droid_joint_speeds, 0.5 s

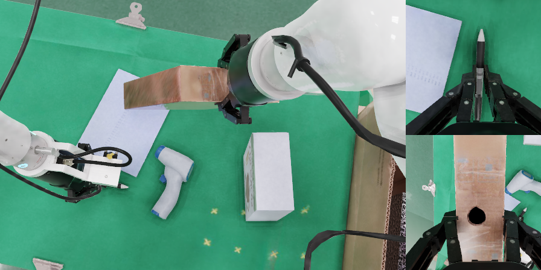R joints 120 -77 -83 53 -90 -77 -156, 555 -39 288, 26 28 -93, -92 -21 -32, 47. L joints -74 64 52 -58 117 76 -23, 407 180 22, 4 -21 -98, -100 -6 -3, 10. Camera 283 -66 895, 29 6 -95, 21 -98 0

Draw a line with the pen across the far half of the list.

[0.00, 0.00, 0.00, 0.00, 0.00, 0.00, 0.00, 0.99, 0.01, 0.01, 0.01, 0.03, 0.01, -0.02, 0.01, 0.74]
